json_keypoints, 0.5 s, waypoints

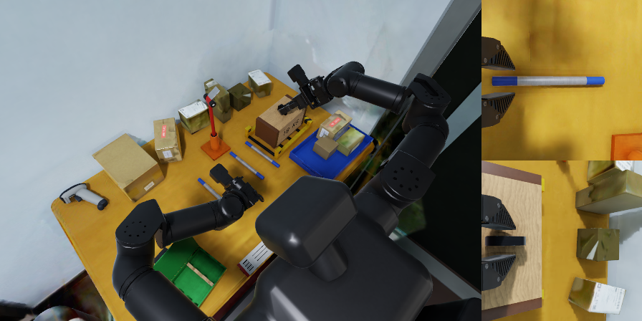R 514 -534 156, 57 3 -82, 5 -100 0, 34. L 388 -85 59, 34 1 -94, 4 -100 0, 30. Camera 21 188 1002, 41 -38 -83, -68 -73 0
{"right": {"points": [445.3, -537.3, 254.0, 512.4, -506.6, 155.6, 515.2, -560.8, 155.6]}, "left": {"points": [347.1, -86.4, 171.5, 389.4, -110.5, 59.0, 387.4, -60.2, 58.8]}}

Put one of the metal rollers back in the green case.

{"right": {"points": [429.0, -538.4, 279.3, 496.0, -501.7, 180.8, 498.9, -569.3, 180.8]}, "left": {"points": [347.5, -85.8, 134.5, 389.9, -108.9, 21.9, 387.8, -59.7, 21.8]}}
